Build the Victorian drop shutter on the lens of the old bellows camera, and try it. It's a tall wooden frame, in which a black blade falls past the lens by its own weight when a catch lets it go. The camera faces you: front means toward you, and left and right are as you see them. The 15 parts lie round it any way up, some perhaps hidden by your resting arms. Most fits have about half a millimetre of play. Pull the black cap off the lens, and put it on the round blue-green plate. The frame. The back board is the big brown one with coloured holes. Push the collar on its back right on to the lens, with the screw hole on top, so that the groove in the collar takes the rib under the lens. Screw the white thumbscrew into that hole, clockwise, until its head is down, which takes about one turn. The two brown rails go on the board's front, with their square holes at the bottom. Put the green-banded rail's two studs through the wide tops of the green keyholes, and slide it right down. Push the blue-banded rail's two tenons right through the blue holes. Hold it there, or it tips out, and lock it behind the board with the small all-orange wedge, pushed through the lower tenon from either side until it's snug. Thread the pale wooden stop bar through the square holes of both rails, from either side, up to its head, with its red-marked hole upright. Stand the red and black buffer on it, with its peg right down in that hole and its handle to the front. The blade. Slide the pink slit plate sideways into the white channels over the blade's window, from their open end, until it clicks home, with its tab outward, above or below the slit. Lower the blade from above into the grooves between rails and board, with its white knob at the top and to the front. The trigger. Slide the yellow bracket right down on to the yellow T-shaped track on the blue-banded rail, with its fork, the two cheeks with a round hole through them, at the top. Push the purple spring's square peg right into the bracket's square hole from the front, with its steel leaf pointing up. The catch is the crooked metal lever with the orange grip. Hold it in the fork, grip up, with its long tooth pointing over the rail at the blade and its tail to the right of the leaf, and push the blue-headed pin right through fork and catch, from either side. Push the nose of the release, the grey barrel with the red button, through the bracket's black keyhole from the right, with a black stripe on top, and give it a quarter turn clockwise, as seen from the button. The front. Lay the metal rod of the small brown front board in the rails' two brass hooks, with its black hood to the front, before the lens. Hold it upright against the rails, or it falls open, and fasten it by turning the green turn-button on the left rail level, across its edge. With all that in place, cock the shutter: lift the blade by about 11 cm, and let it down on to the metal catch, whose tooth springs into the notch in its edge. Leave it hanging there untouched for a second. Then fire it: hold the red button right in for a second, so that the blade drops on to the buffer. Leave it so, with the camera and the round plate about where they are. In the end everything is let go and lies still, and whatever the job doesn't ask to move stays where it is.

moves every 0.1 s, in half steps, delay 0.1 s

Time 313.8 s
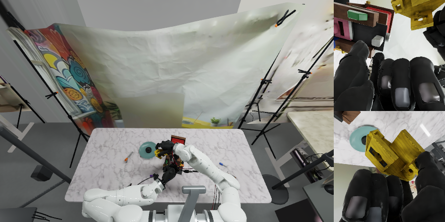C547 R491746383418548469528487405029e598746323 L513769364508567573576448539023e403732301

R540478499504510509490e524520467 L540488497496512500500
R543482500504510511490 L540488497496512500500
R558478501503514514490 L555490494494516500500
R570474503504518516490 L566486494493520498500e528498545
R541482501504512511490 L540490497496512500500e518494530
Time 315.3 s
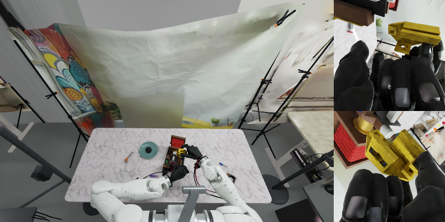C547 R532748381401511512488501401029e618757278 L528766362519572566582451530023e409732310

R537554496502516512490
R531548497502512510490
R525538497501510508490
R522532500500508506490e484508470
R513520499500506504490
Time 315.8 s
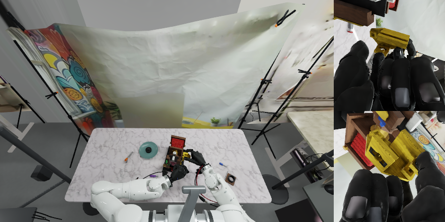C547 R539758380402502521479501402029e616758266 L528766362519572566582451530023e409732310

R505518502
R499516503501504502490
R496518501
R494516502
R495516504501502502490
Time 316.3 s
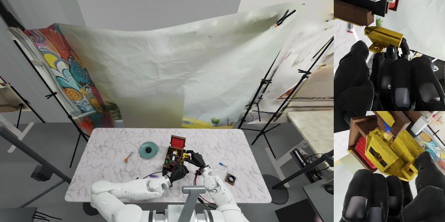C547 R538762381403501524476501403029e613760264 L528766362519572566582451530023e409732310

R495514504501504504490
R496514501
R500508500
R502504499
hold
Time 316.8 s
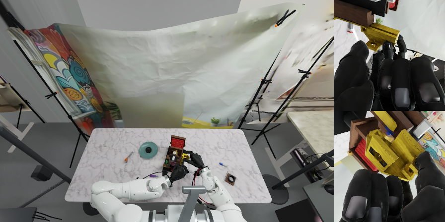C547 R537764381403499525475501403029e611761264 L528766362519572566582451530023e409732310

hold
R501506502
R499508503497500499490
R496510501496498500490
R496510501
R498510501
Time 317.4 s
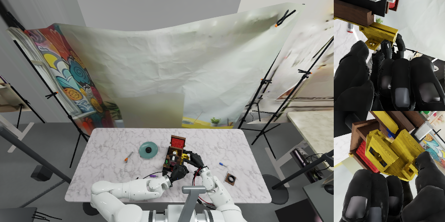C547 R537765381403500525475500403029e611762264 L528766362519572566582451530023e409732310

R498508501
R499504503
R499504503
R501504502
R500506500
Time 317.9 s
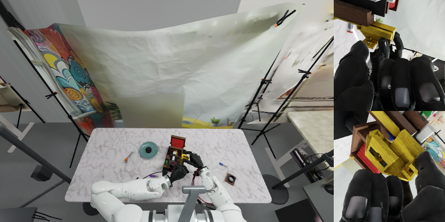C547 R537766382403499525475499403029e611762264 L528766362519572566582451530023e409732310

R500508500
R500508500
R502512499
R500514500
R500512500
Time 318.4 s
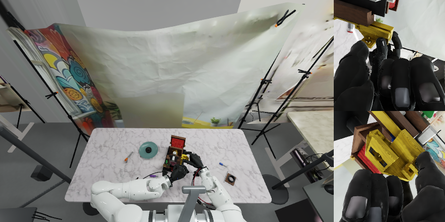C547 R537768382403499525475499403029e611762264 L528766362519572566582451530023e409732310

R500506500
hold
hold
R503508501
R500514500
R500518500
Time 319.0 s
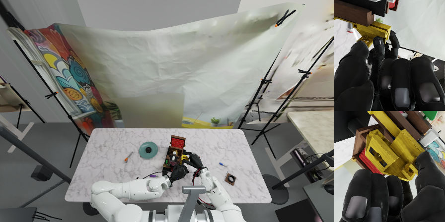C547 R537770382403499525475500403029e610762264 L528766362519572566582451530023e409732310

R500518500
R503518501
R501516502
R500516500
R500516500
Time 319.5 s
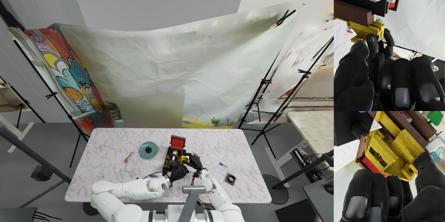C547 R537774382403499525475499403029e609763264 L528766362519572566582451530023e409732310

R500518500
R500518500
R501516502
R501516502
R501516502
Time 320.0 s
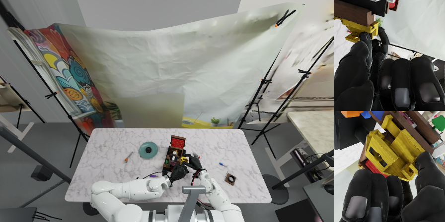C547 R537778382403499525475499403029e609763264 L528766362519572566582451530023e409732310

R500516500
R500516500
R501516502
R503510501
R503510501
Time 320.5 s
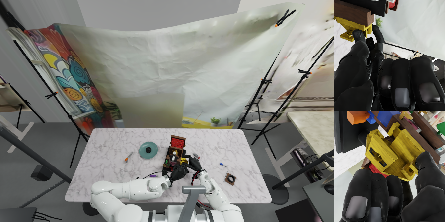C547 R537782382403499525475499403029e608764264 L528766362519572566582451530023e409732310

R500512500
R500512500
R501508502
R501506502
R501506502
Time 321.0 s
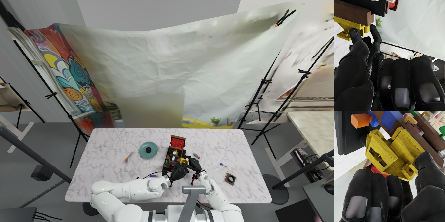C547 R537784382403499525475499403029e607764265 L528766362519572566582451530023e409732310

R500508500
R500508500
R503506501
R503506501
R502506499
R502506499
R503506501
R503506501
R502506499
R502506499497500499529
R502506499497500499529
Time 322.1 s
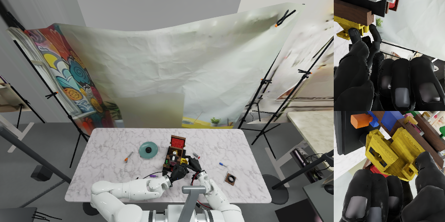C547 R536784382403499525475500403030e607764265 L528766362519572566582451530024e409732310

R502506499497500499519
hold
hold
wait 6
R518492491 L477516502488494492500
R536484482 L452532504476488483500
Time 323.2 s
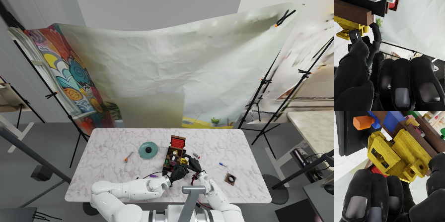C547 R538785381403500525475498403051e608763264 L527766362521574564580449532024e408732308

R532474488 L438544507474484482500
R520470496501502502500 L440542506473484480500
R516452498501502502481 L440542506473484480500
R516436498502500499481 L439540509474484482500
R517426489504500500490 L443538507475486484500
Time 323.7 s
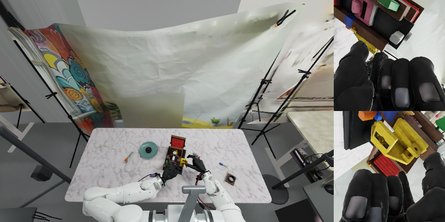C547 R545776379403500525475498403034e614759260 L512777363527584547564448556024e402730300

R520426479503498501500 L447534508476486483500
R514446482 L462526506483490489500
R506470493 L457528506482490488500
R499492498 L448534505476486483500
L436542507472484483500
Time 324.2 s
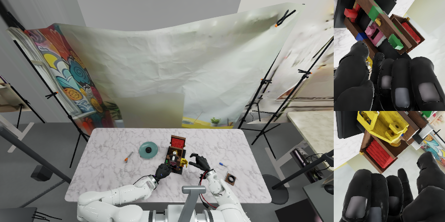C547 R547766376403499525475498403032e618755258 L500785365536587533550452572024e399727294

L440540506473484480500
L438542507474484482500
L440542506472486483500
L438540507474486482500
L438540507474484482500
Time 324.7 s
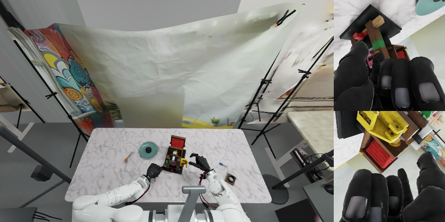C547 R547765376403499525475498403032e618755258 L486794366549586516532465588024e396725289

L438544507472484483500
L441542508474486482500
L440542506474486482500
L442540505475486484500
L461526504484490491500
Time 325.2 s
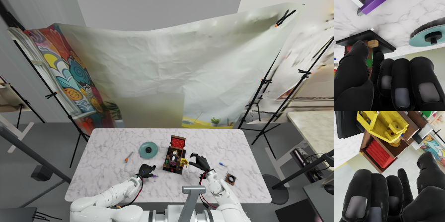C547 R547765376403499525475498403032e618755258 L472805368562578502515485598024e395724287

L469522503486492492500
L470524501485492489500
L469526503486492491500
L479518502489494494500
L492518501492496497500
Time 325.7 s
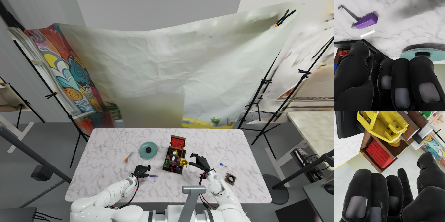C547 R547765376403499525475499403032e618755258 L465809369568573498508495600024e395725287

L499520498
L503520497495498498500
L503518497
L505518496497498497500
L502518495
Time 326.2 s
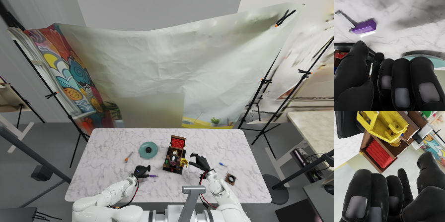C547 R547765376403499525475499403032e618755258 L465813369570571497506498600024e396727288

L502516495496500500500e504502511
L500510496e502498510
hold
hold
hold
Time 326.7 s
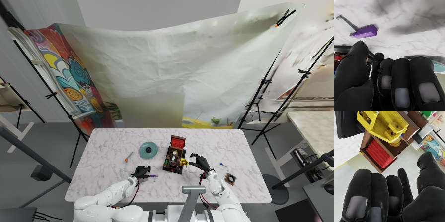C547 R547765376403499525475499403032e618755258 L466815369570571496506500600024e397728290

L510516498
L519528499
L519530495
L509528495500502500500
L503524497
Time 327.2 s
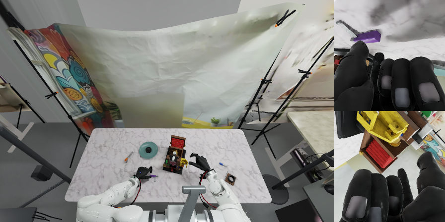C547 R547765376403499525475499403032e618755258 L469820369571571496506499600024e399731291

L501522497
L503518497
L502514495
L500514496
L500518496
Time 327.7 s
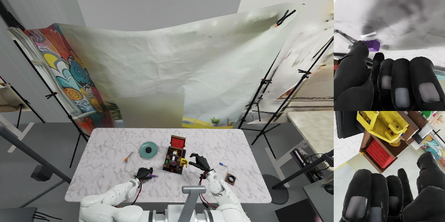C547 R547765376403499525475499403032e618755258 L469823369571571496506499600024e401734293

L500516496
L500510496497502499475
L500504496500502500475
L499504498501500502492
L497504499498498501492
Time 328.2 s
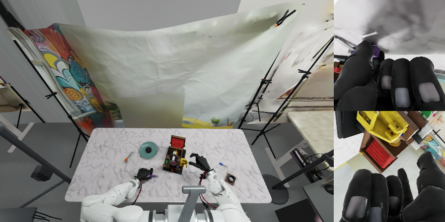C547 R547765376403499525475499403032e618755258 L470825369571570495507499600013e402735293

L499504498498500501492
L499504496
L499504496
L499504496
L499504496
L499504496
L499504498
L499504498
L499502498
R506530498508494499500 L499482498497498499492
R514560497516490498500 L499462498494494496492
R519576499512490498500 L501452504496494495492
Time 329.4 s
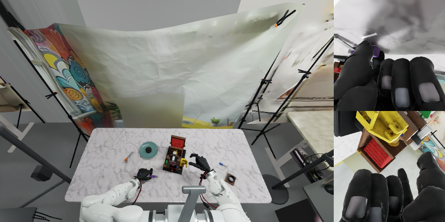C547 R548770376402498520480506402032e617756259 L469823368571570494505503600013e400733292

R517576500512490498500 L510458505492492490492
R519576499516490498500 L516468502486486486492
R518576497514490497500 L518474502487486488492
R519574499514490497500 L523480500487488488492
R517576500514490499500 L527484498484486487492
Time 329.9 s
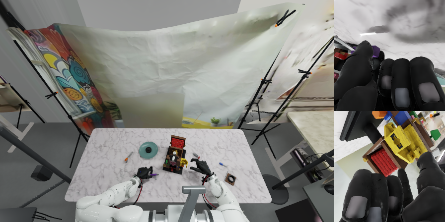C547 R552786375400497509490521403032e614759264 L472816368578562494496515599013e398730290

R517574500513492499500 L527486498484486487492
R513546499506496498500 L535484497483486485492
R507518502 L543484496480482482492
L549484494478480481492
L549484494478480481492
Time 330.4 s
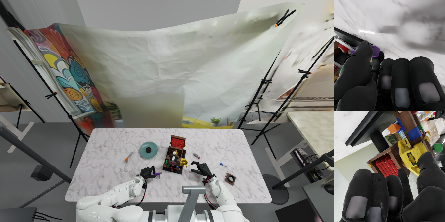C547 R554795375400498506494527404032e611762269 L481813366587550497483534593013e399731291

L547484495478482481492
L547486495478482481492
L548486496478480481492
Re511492506 L550484496478480481492
Re514492508 L548484496478480481492
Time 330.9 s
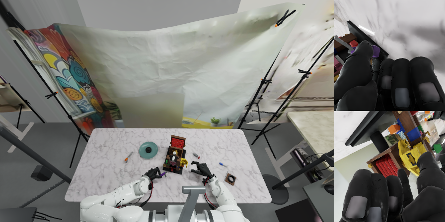C547 R554795375400498505494527404032e611762269 L492811365594534504475557578013e402736292

L548486496478480481492
L547486495478480481492
L547486495478480483492
L546486497478480483492
L546484497479480480492
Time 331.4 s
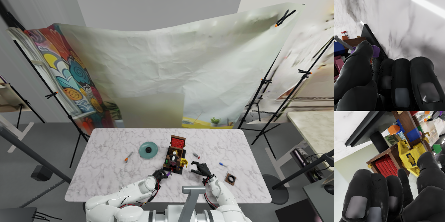C547 R554795375400498505495527404032e612761270 L504809363597521516474577558013e407743293

L546486497478480481492
L545488495476480482492
L546486497478480483492
L544488498478478483492
Re509494507 L543488496478478481492
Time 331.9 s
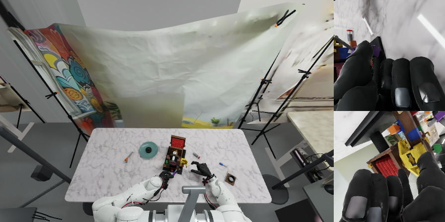C547 R554795375400498505494527404032e613761270 L516806361595510531479591535013e414751293

Re511494506 L542488497478480481492
L542488499478480481492
L540490499476480483492
L524494501487488490492
L519494505488488492492
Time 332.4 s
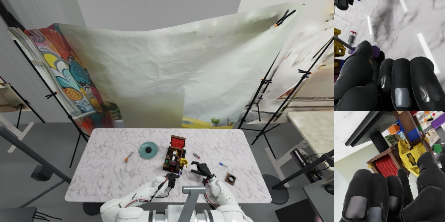C547 R554795375400498505494527404032e614761271 L526804360590503544490598515013e423759292

L522496507483486489492
L524492506487488488492
L510496513493492494492
L502498516497494497492
L500498517497496499492
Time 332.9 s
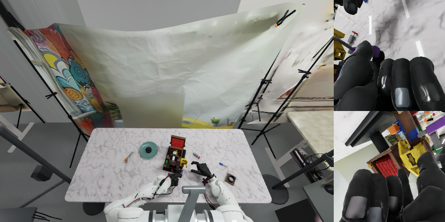C547 R554795375400498505494527404032e614760271 L530804362586501551496600505013e428762292

L501498519497496499492
L503498518
Re508494505 L503498518497498499492
Re509494507 L501496513
L498496507
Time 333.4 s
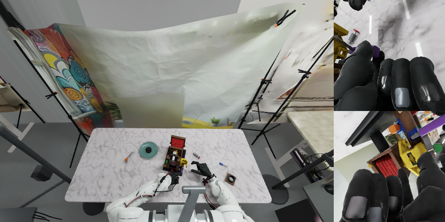C547 R554795375400498505494527404032e614760271 L531804365585501553497600502013e429762294

L499498503
hold
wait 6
L500498506
L502498510501502497492
L501500513
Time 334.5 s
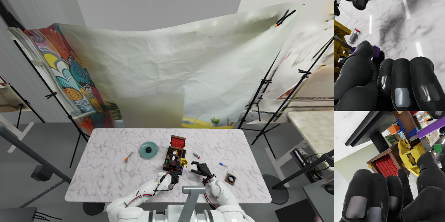C547 R554795375400498505494527404032e615760271 L531803366585501553498600502013e430762294

L500502511501502497492
L499502509
L498502507
L500500506
L503500507
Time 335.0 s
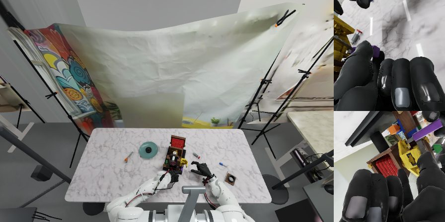C547 R554795375400498505494527404032e615760271 L531803368585499552499600503013e430762295

L503500507
L500500506
L501500508
L504500511
L503500514
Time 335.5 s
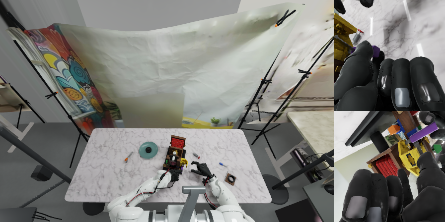C547 R554795375400498505494527404031e615760271 L531803371585499552499600503013e431762297

L503500514
L503500514
L502500510
L501500508
L502500506
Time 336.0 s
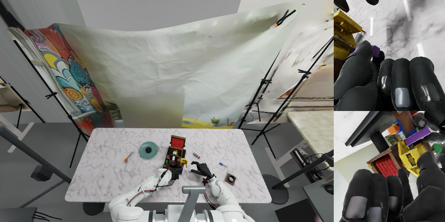C547 R554795375400498505494527404031e615760271 L532803373586500552499600503013e432762298

L500500506
L500500500
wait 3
L500500500500500500514
L500500500500500500512
L500500500500500500507
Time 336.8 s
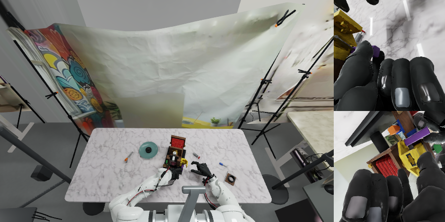C547 R554795375400498505494527404031e615759271 L532803373586500551499600502017e432762299

hold
hold
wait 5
R519504505495504487500 L473494487501500504500
R537508513488508475500 L451486472504498505500
R528500511493506481500 L462488474
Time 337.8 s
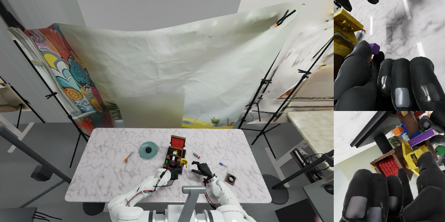C547 R558797377401508509493523403031e618757270 L527802371585501553496600504017e429760297

R520498507494504485500 L460494481504500509500
R527506509492506479500 L441498491509498518500
R532502511492508479500 L438500494510496520500
R527502509492506479500 L440500495510496520500
R530504510491506478500 L436500501512496521500
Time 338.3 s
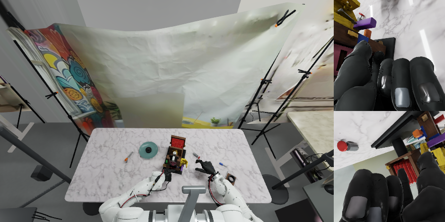C547 R565798379404526513491517402031e624752269 L513801370583509555482598512017e419756292

R530502512492508479500 L436504501510498520500
R530502510492506479500 L438506500510498520500
R530504510492506479500 L434506502511496522500
R530502512492508479500 L438508500508496521500
R528504511492506479500 L439508502510498520500
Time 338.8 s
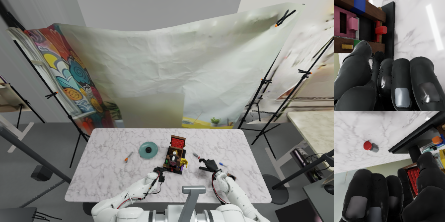C547 R574800382412545517487511402031e629746269 L495801373578518560463590521017e412750289

R530504510491506478500 L435508504511498522500
R530504512491506478500 L434508502508496521500
R528500513492506479500 L436508501510496520506
R529502514492508479500 L435508504511496522506
R529502514491506478500 L436512501508496521500
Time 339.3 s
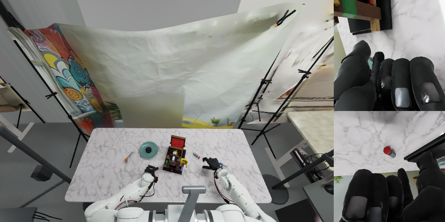C547 R582802385424563518482506402031e632742271 L477802376571525566445578529021e406745287

R528502513491506478500 L435510504508496521500
R528504513491506478500 L431512505509496522500
R526506511492506479500 L433512504510496520500
R528504511492506479500 L432512503510496520500
R530506510491506478500 L431512503509496522500
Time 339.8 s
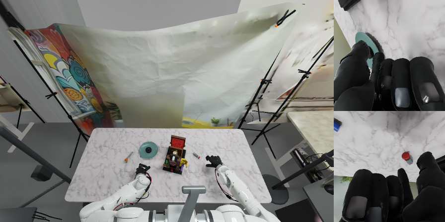C547 R591804388439578516476502403031e633741275 L460803379563530572431563535022e402740284

R528504513491506478500 L433512504509496522500
R528506513492508479500 L433512504508496521500
R531506514491508478500 L431514505508494521500
R528508513491506478500 L431512505511494522500
R528506513492506479500 L431514505511496522505
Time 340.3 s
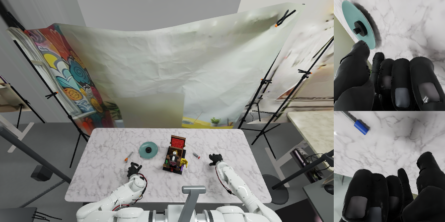C547 R599805392458590513470500404031e632741280 L442804382553533578418544537022e400737283

R530508512490508480500 L429514504509496522505
R528508513490508480500 L431514505508494521500
R528508513491508478500 L432514507508494521500
R530510512491508478500 L430514508509496522500
R528510511490508480500 L434512506510496520500
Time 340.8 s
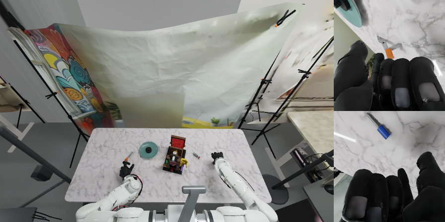C547 R607807394478597507464499407031e630742287 L424806385544535583410523537026e400737283

R530510512489508478500 L435512508511494522500
R530510512491508478500 L435512510511494522500
R526510511493506481500 L442512510507494519500
R516506507494504490500 L464508506504496511500
R520508507492506486500 L487512516503498507500e518526502
